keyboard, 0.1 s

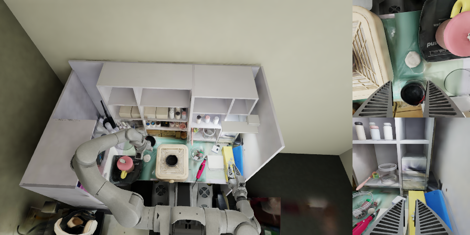R 374 1307 446, -1 36 93, 100 1 1, 21. L -216 1313 569, 1 98 22, -99 -2 14, 70. Camera 1482, 0 84 54, 100 0 0

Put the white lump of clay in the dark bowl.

L> a3 f16 k1 e7 j1 z2
